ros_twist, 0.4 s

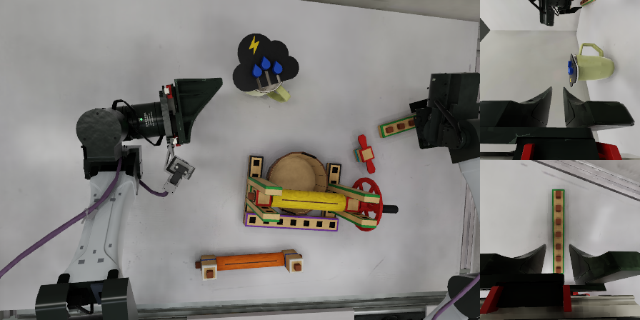R 523 -335 60, 23 -66 -71, -94 -33 0, 53. L 539 168 168, 18 -98 -1, 2 1 -100, 22. Camera 449 208 702, -5 -17 -98, 4 -99 16

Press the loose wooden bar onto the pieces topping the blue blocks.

right_twist: {linear: {x: -0.001, y: 0.001, z: 0.001}, angular: {x: 0.00, y: 0.00, z: 0.00}}
right_gripper: {position: 0.053}
left_twist: {linear: {x: -0.001, y: -0.001, z: -0.001}, angular: {x: 0.00, y: 0.00, z: -0.01}}
left_gripper: {position: 0.022}
